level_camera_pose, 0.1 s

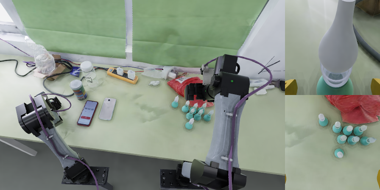R 248 547 382, 0 88 48, 100 2 -3, 93. L -573 839 519, -58 41 71, 77 -1 64, 73. Camera 871, 1 82 57, 100 -1 0
R562637346500588548600502497093 L357710380442541571577499564073

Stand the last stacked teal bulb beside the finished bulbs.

L356712380442541571577499563068
